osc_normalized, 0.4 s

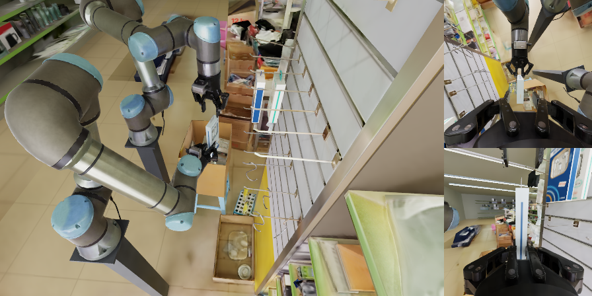R 388 120 1287, 33 93 -13, 94 -34 0, 19. L 392 127 1464, 0 1 -100, -94 34 0, 57. Camera 477 -543 2009, -4 66 -75, 100 7 0

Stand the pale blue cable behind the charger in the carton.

[0.000, 0.000, 0.000, 0.000, 0.000, 0.000, 0.99, 0.003, 0.020, -0.059, 0.000, 0.000, 0.000, 0.02]
